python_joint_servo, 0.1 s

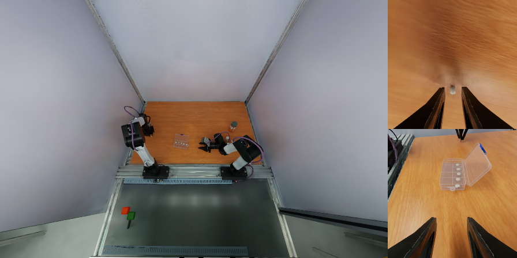R joints 32 92 16 41 -43 -25, 202 -45 60, 15 90 -42, 98 -17 -2, 36. L joints 18 111 70 -48 0 -1, 326 409 24, 1 1 -100, 31 -95 0, 21. Camera -162 6 967, 50 0 -86, 0 -100 0
right.servo_j([0.560, 1.608, 0.281, 0.716, -0.746, -0.433])
right.gripper.move(0.036)
left.servo_j([0.317, 1.936, 1.222, -0.842, 0.003, -0.010])
left.gripper.move(0.021)

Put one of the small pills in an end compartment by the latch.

left.servo_j([0.321, 1.957, 1.228, -0.844, 0.004, -0.005])
left.gripper.move(0.020)
